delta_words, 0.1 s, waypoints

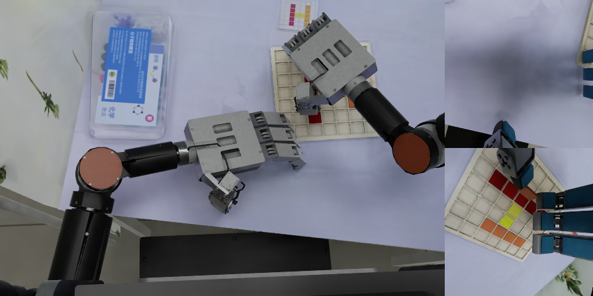R 177 852 387, 28 96 3, 0 3 -100, 11, tips -99 -70 133, -90 -97 126, -59 -104 114, -34 -119 109. L 33 874 187, -14 98 -12, 66 19 73, 142, tips -105 37 147, -155 202 129, -125 219 128, -94 234 127. Camera 907, 0 96 28, 100 0 0

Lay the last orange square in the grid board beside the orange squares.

R right 13 up 1 cw 1 tipright 1 close 1t499500500i500499501m500500500r500500500 L up 1 near 1 tipaway 0 open 1t500501500m500500500r500500500
